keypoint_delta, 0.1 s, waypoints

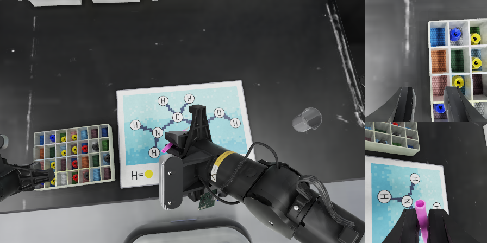R 0 476 93, -58 68 44, -4 -56 83, 6. L -303 563 54, -5 92 39, 100 1 10, 25. Camera 632, 4 96 27, 100 -4 0

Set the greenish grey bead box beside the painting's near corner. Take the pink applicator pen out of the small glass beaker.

R499505496508502506504507494 L508459515467476546461452555
